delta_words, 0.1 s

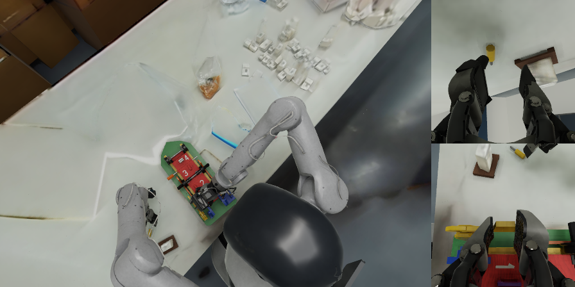R -92 1039 43, -68 49 -54, -63 -1 78, 24. L -295 1118 -36, 8 91 -42, 100 -10 -2, 33. Camera 1186, 0 95 30, 100 0 0

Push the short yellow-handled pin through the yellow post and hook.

R right 0 close 6 L left 12 down 14 near 14 tipnear 4 cw 5 tipleft 5 open 1
